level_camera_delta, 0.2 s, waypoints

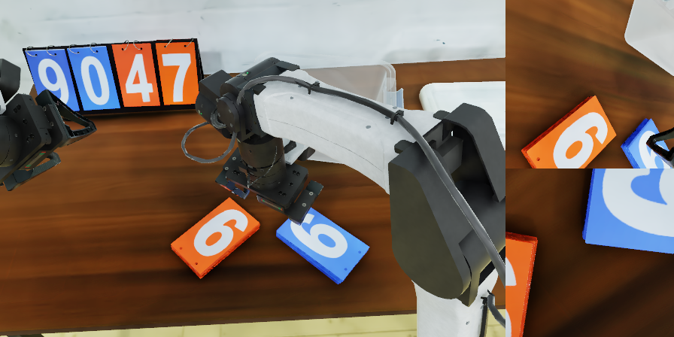R 13 578 394, 10 99 8, 84 -4 -54, 98. L -255 424 391, 40 69 60, 79 -59 16, 74. Camera 700, -2 78 63, 100 3 0

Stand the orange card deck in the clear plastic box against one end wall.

R458516507498511505500 L508496499505498487499
